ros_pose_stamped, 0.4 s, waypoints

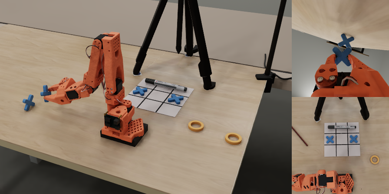R -7 242 62, -6 93 -37, -93 -18 -31, 24. Camera -677 -368 565, 78 36 -51, 42 -91 0
pose: {position: {x: -0.0074, y: 0.2425, z: 0.0617}, orientation: {x: -0.689, y: 0.455, z: 0.339, w: 0.450}}
gripper: {position: 0.0242}

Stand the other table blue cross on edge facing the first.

pose: {position: {x: -0.0142, y: 0.2384, z: 0.0470}, orientation: {x: -0.622, y: 0.513, z: 0.417, w: 0.420}}
gripper: {position: 0.0127}
